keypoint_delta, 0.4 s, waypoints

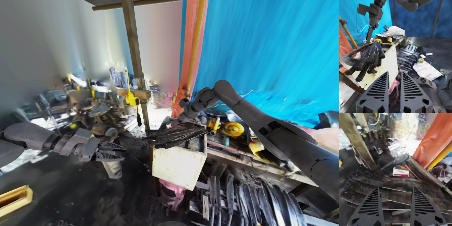R 62 431 596, -33 80 50, 84 0 55, 95. L -240 424 323, 81 55 19, 15 13 -98, 36. Base. Camera 563, 0 50 87, 100 0 0

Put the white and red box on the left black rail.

R500500500504500503496500498 L500500500 B520496507
